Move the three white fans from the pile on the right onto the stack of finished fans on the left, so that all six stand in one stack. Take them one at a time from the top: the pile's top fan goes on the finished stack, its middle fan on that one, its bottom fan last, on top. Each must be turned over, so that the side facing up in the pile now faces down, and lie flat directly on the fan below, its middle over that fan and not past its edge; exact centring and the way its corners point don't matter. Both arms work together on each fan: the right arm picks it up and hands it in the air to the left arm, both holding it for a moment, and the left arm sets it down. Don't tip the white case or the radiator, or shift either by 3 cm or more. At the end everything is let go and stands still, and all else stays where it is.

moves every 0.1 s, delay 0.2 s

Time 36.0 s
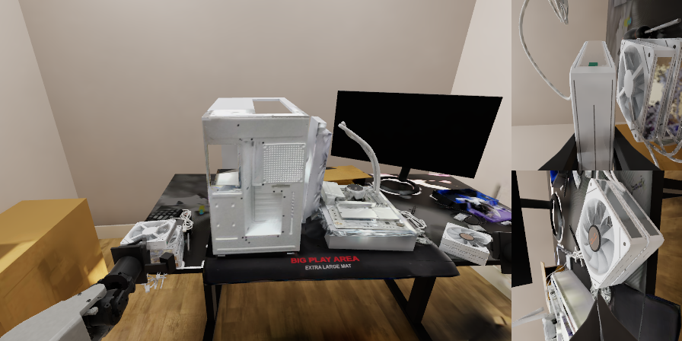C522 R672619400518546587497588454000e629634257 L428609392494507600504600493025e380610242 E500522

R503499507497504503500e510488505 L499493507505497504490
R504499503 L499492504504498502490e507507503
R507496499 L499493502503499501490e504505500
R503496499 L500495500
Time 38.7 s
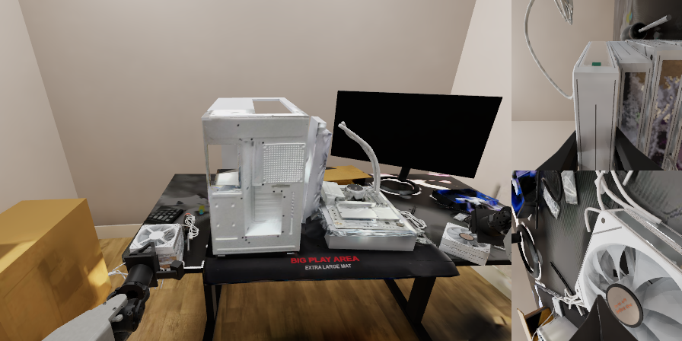C522 R682626427523566571480575436000e628607289 L429620400492499600500600501046e389619246 E500522

R498518499 L501507494
R498522498 L501508489
R495517493 L501509484
R492510489e507513485 L500508481
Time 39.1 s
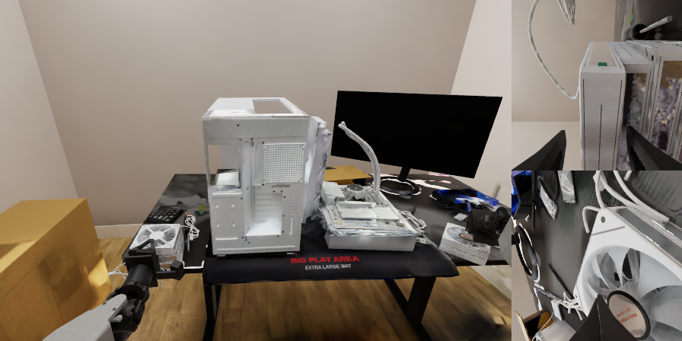C522 R682629428523566571480575437000e627606290 L429620399492499600500600501050e389619245 E500522

R491511483e509516480 L499507482
R492509482 L499507483
R494509480 L499507487
R492509480 L499508491
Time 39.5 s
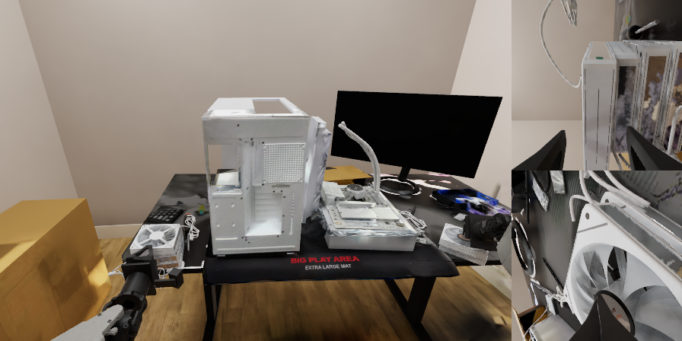C522 R678630425523565573481576438000e628611286 L430620393492498600500600502050e386619241 E500522

R493509482 L498504495e500502494
R493509483 L498501498e501502496
R495502488 L500494499
R497496493 L503491499
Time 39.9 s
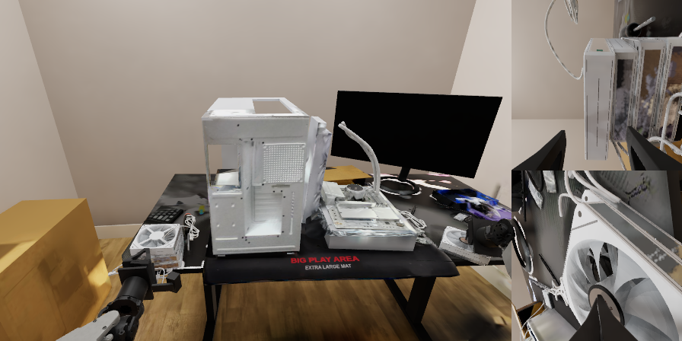C522 R676630419523565572481576438000e630616279 L428619390491498600500600502050e385618239 E500522

R498488496500500500514 L501489502
R499480497504500499507 L498490506
R498481485509499497510 L497495505
R498485473513500496500 L498501502
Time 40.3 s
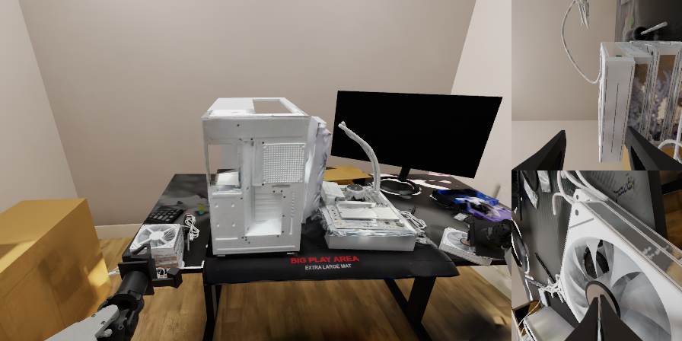C522 R675627417523565572481576438008e631619275 L431614391493499600500600501050e385617239 E500522

R498496462514500495516e508533445 L499506499
R495502456515499494513e503536440 L499507499
R495503464512499495507e499529451 L499507499
R493504460515500495516e493533447 L499504499
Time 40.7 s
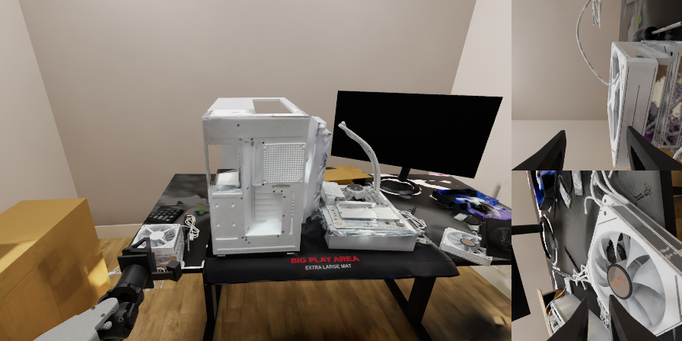C522 R675621409525552581484585450019e633625265 L431612391492498600500600502050e385617241 E500522

R491505459517500494515e486535445 L499502500e503504498
R490510468512499496508e485528458 Le503504498
R490520474513499495514e480527462
R490526483515499495513 L504501499
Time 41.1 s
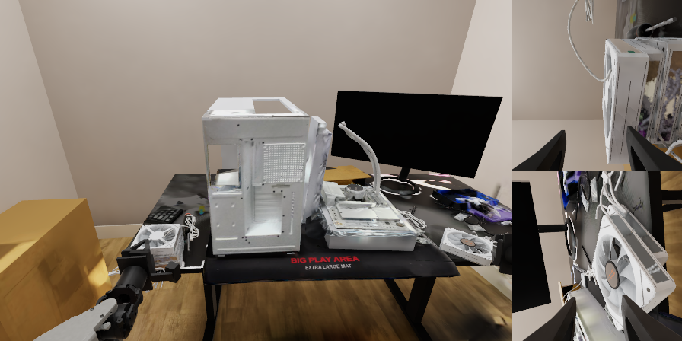C522 R675619398528535589490594467036e632635250 L429614391491500600500600500050e385617240 E500522

R490529491513499496512 L502498500
R494527494510499497506 L500498500
R498522496507499498500
R499515497505500498500
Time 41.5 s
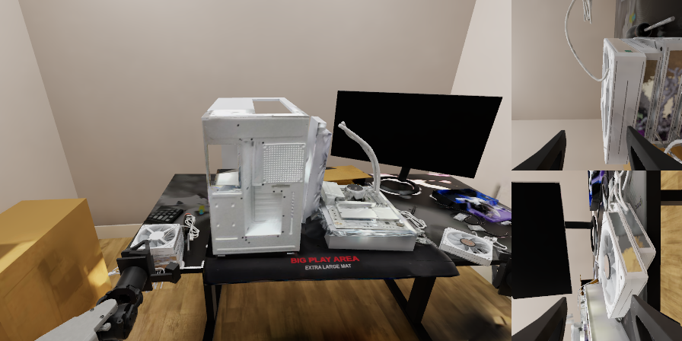C522 R672625392530512595496599488052e625643240 L430614391492501600501600499050e385618240 E500522

R500509500504500498500 L500498500
R500508502 L500498500
R500507504502499500500
R500507504503499499500
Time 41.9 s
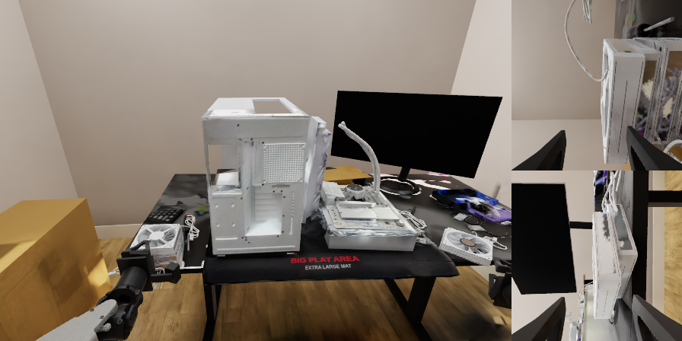C522 R673631391530503595499600497053e622645238 L430614391492501600501600499050e385618240 E500522

R498507505
R498507504501500500500
R498503502 Le503504499
Le503503499
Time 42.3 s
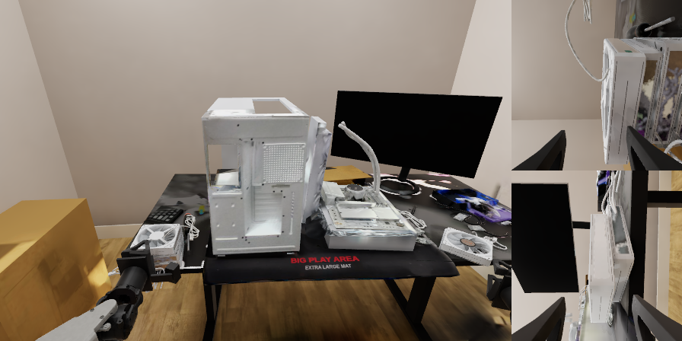C522 R673634393530501595500600499053e621645238 L430614391492501600501600499050e386618240 E500522

hold
hold
L499498500
L498497501
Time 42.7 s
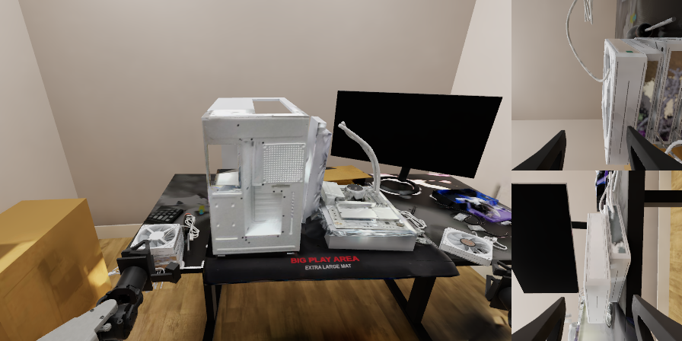C522 R673634393530500595500600500053e621646239 L430615391492501600500600499050e386619240 E500522

L499498501
hold
hold
hold
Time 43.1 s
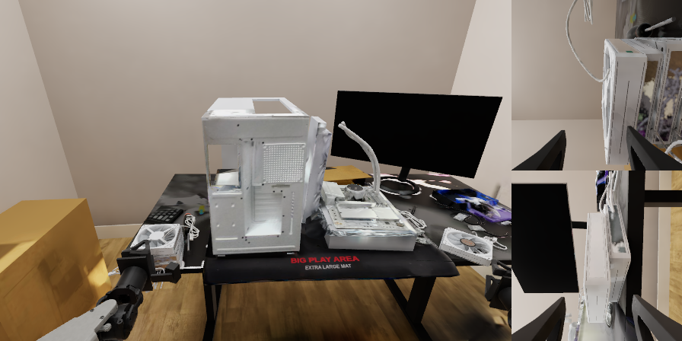C522 R673634393530500595500600500053e621645240 L430614391492500600500600500050e386619240 E500522

R502499508 L498497505
R503499516 L495496510
R505497523500499500495 L495497515
R506493525501499500495 L497495518
R506494521501500500488 L499496518
R506494515500501500492 L500498517
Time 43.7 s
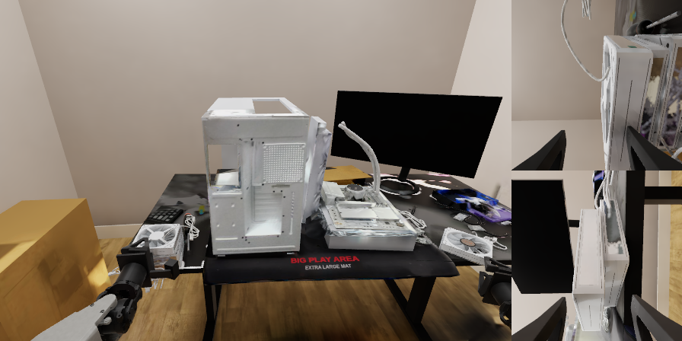C522 R673635399529501596499600499050e620644245 L428614395492501600501600499050e387619242 E500522

R504496508500500500460 L500498514
R502497503500500499460 L499498512
R502499500499500500475 L500498505
R502497499500500500476 L500498499
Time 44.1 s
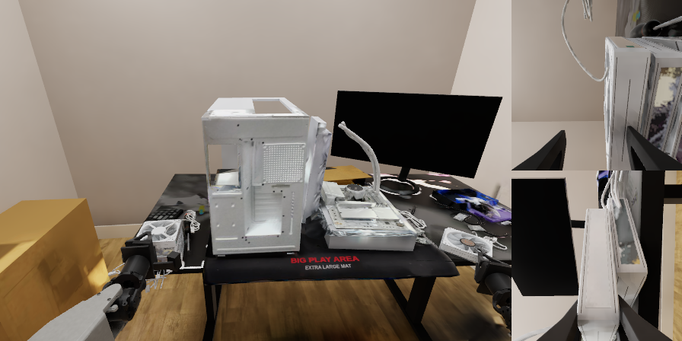C522 R674634405529500596500600501025e620642251 L428614402492501600501600499050e390620246 E500522

R502491501500500500476 L501499491500500501510
R503484503 L501499486500500501510
R504475504 L500500479497502498506
R504464506 L499500474493504496500
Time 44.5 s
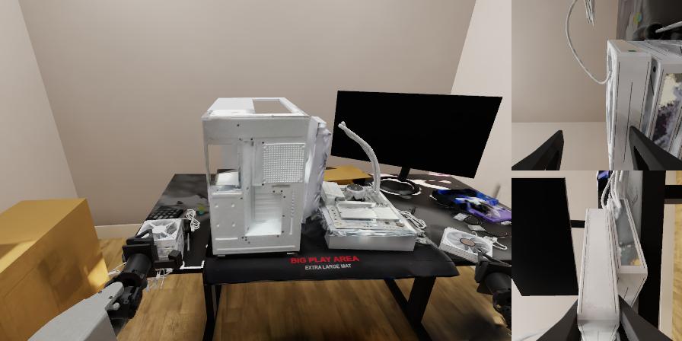C522 R674633405529500596500600500025e620642251 L429613400492500600501600500056e390620246 E500522

R501454505504497496490e504493509 L500499470491506495500
R499447503507495493490e507492506 L502497469491507495500
R499457501506495494490 L502499475493505496500
R493463495506493493490 L505500475493506496500
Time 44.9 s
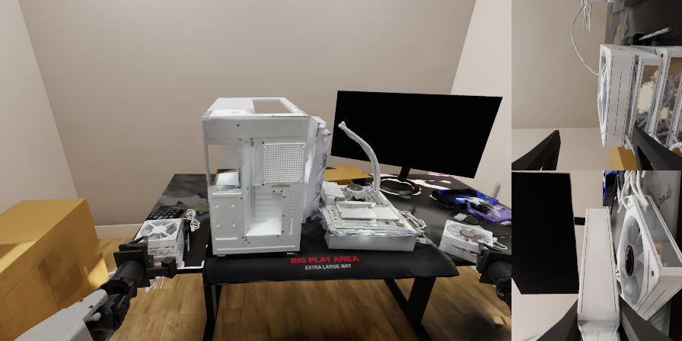C522 R674624407527501596502600499025e622640253 L430613390499510600508599490059e383616239 E500522

R488462489508491490490 L508498473491507494500
R488466489508492491490 L506500476492505496500
R486475486506492491490 L506495477494505497500
R480478482506491490490 L510494475492506495500
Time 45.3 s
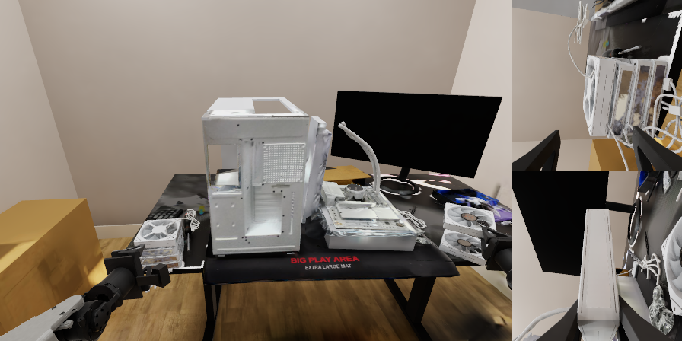C522 R669609405514488598513599510025e627638250 L433612379510521597515596477059e376608231 E500522

R481478483507492492490 L509496478492506496500
R481482482506492492490e505501484 L511495480493506496500
R477484480507491490490 L516493478492506494500e493488491
R478482482507492492490 L513495481492505496500e495490493
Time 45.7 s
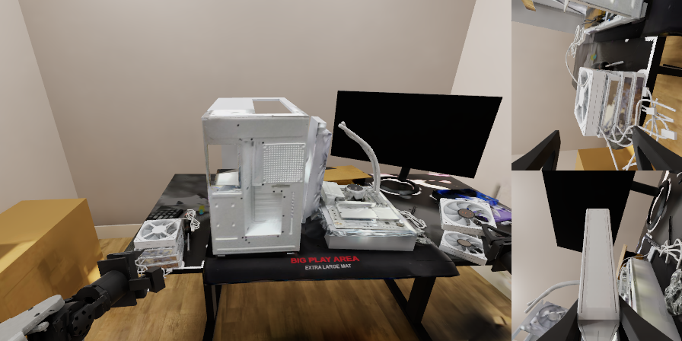C522 R662604399502482598522596517025e630639244 L437609372518529594520593468059e372602227 E500522

R477487482506492492490 L518494483493506496500
R474487480507490490490 L521493484491507494500
R477486482507491492490 L517493487493505495500
R478489483505492492490 L518488490494505495500
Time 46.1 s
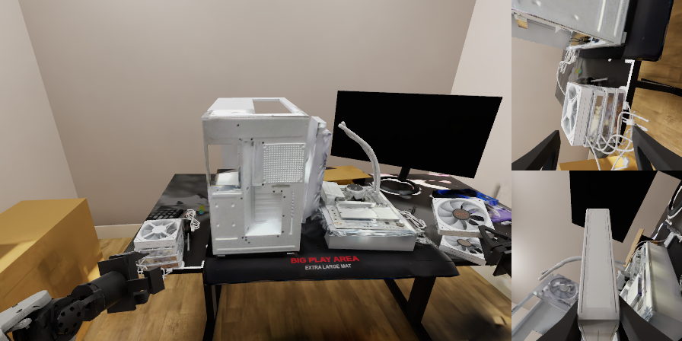C522 R651599391485472595531590532025e633639237 L445607364530539587525585453059e371599225 E500522

R474490482507491491490 L523489489492506494500
R475488483507492492490e504498489 L520488493494505495500
R476490484506492492490e504498490 L521487495495505495500
R473490482507491491490 L526491494492506494500
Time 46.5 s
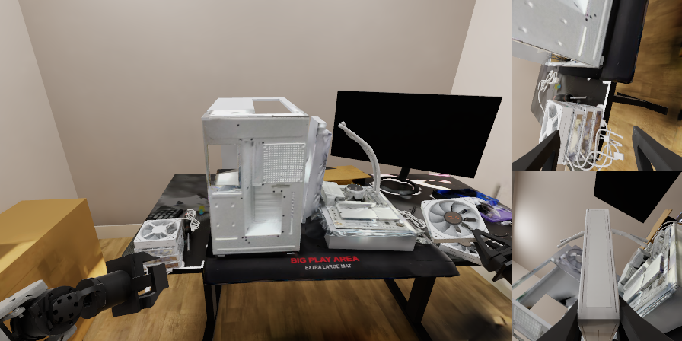C522 R642598385472468591536584541025e636638232 L452604360539544581526579444059e371599227 E500522

R475491484506492492490 L523490496494505494500
R475491485506492492490 L522487498494505494500
R472491483507491491490 L525489497492506493500
R476490485506492492490 L523489498494505494500
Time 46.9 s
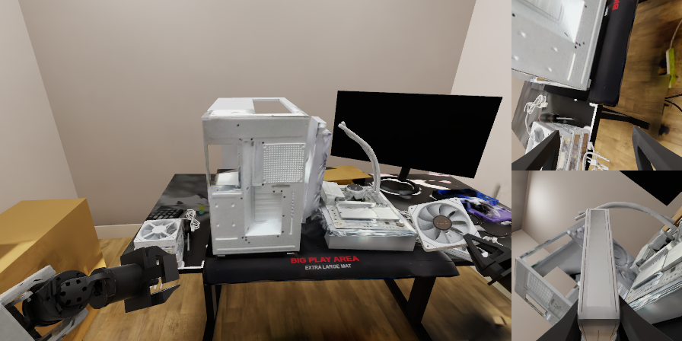C522 R631597378456466583541575552025e638637228 L462601357550549571527569433059e373602233 E500522

R475491486506492492490 L523489501495504494500
R472491485507491491490e506494499 L526492500492505494500
R475491486507492493490e504496500 L524492500493505494500
R473492487506491493490 L524489501494505494500
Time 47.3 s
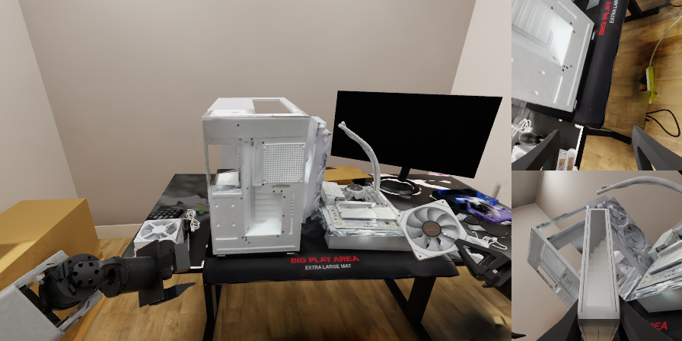C522 R621596373444466575542566562025e641635226 L471599355558552563526561425059e377606239 E500522

R470493487507491491490 L526491501493506494500
R476490488507492492490 L523493501494505494500
R475488489507492493490 L525492501494505494500
R472488489508491491490 L527494500491506494500
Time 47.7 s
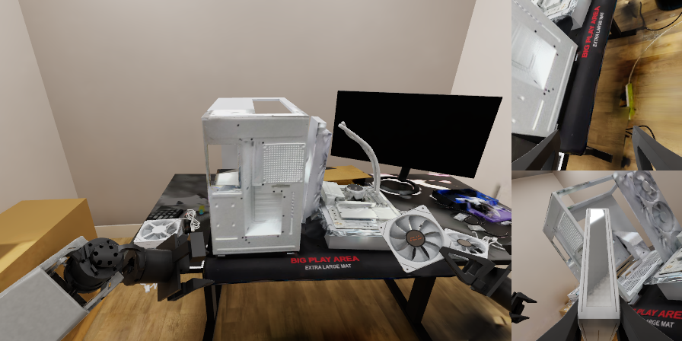C522 R607596367429468563540555573025e643633226 L483597355569552551524550417059e383611248 E500522

R475488490507492492490 L524495501493505494500
R474488490507492493490e502495509 L526491502494505493500
R471490490509491492490e501496511 L528495500492506493500
R473490491507492493490 L524497501493504495500
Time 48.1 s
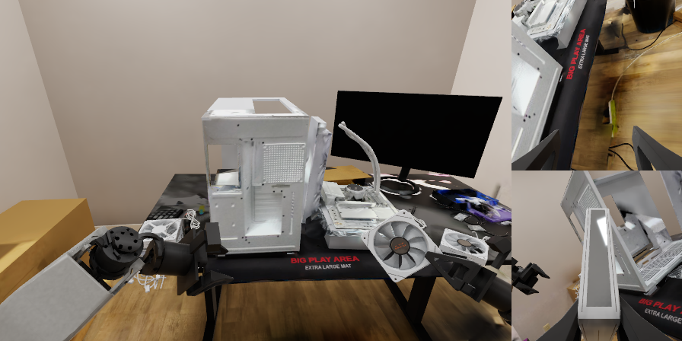C522 R597595363419473552537544582025e646630229 L492596354576551540521539410059e390615256 E500522

R472490492507492493490 L526495501493505494500
R471489492508491491490 L528496500491506494500
R475488494507492493490 L524496501493505494500
R474487494508492493490 L526496501493505494500
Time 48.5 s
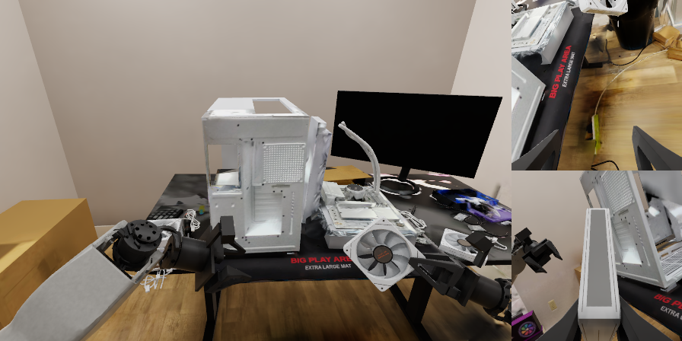C522 R583596359410479538530533589025e646629233 L502595354583548527516526405059e397618262 E500522

R470489494509491492490 L528497500492506494500
R473490495507492493490 L524498501493505495500
R474487496507492493490 L526496500493506494500
R472488497508492492490 L527498500492506494500
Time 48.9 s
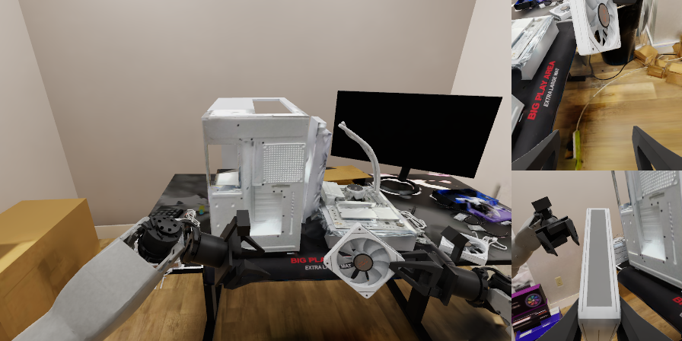C522 R571596356404487525522523595025e647626240 L512595355589543516511516402059e405621269 E500522

R474488497507492493490e494496522 L525498501493505494500
R478488498507493494490e493497521 L522499500494504495500
R481489500506493495490 L518499500494504496500
R483492500505494496490 L515499501495503497500
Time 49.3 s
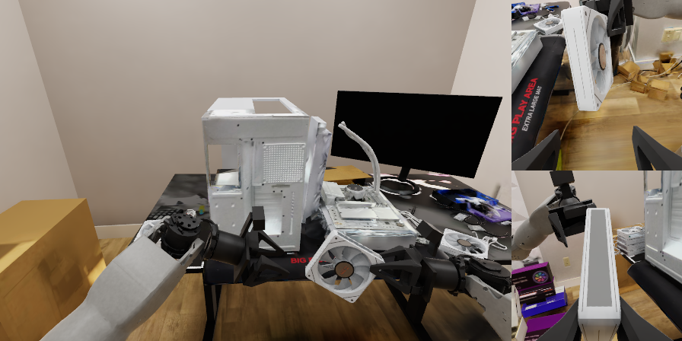C522 R562595355401497514513513598025e646624247 L521595354593537506504506400059e413624273 E500522

R488491500505495497490 L513498500497502498500
R493491501504497498490 L509498499498502499500e502496505
R494491501503497498490 L507499500e499494505
R494493501503497498490 L505498502
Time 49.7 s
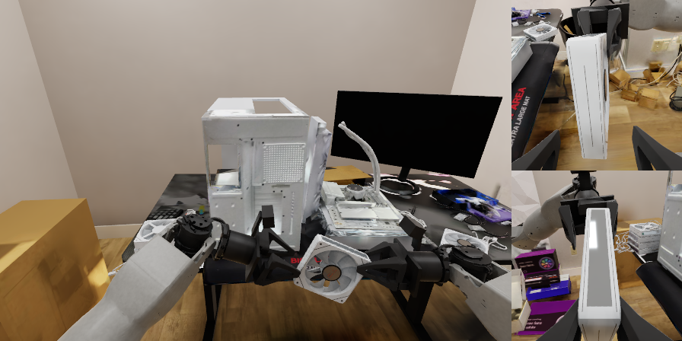C522 R555595354400503506506507600025e644623252 L526595354594534501500501400059e417625275 E500522

R493494501503497498490 L504498502
R493493501504497498490 L505499501
R493492500504496497490 L506500501
R496492501503497498490 L505499500
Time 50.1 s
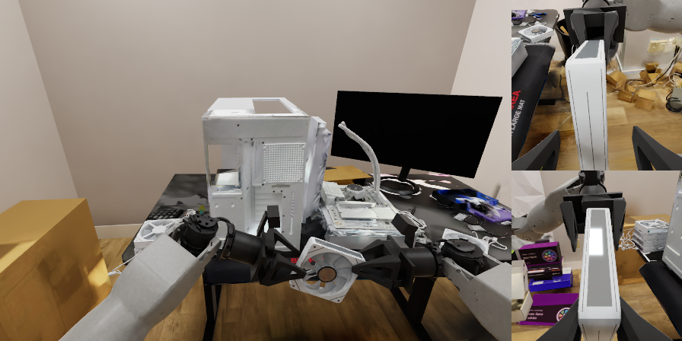C522 R552595354400508501502504600025e644622256 L528595354594534500499500400059e418624277 E500522

R499491502 L503499500
R501493501
R500495500
R501496500
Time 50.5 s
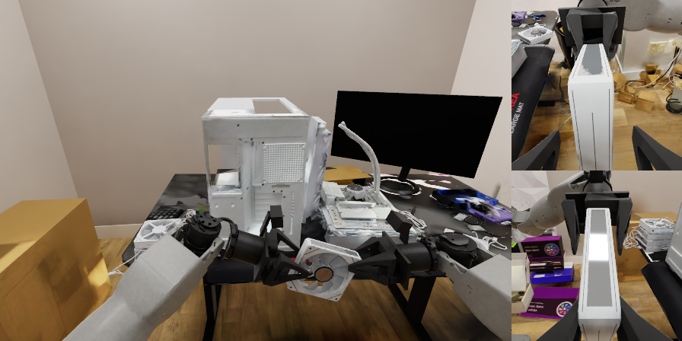C522 R551594354401510499499502600025e643621258 L530595354594534499499500400059e419624277 E500522

R501496500
R501496500
R500497500
hold
hold
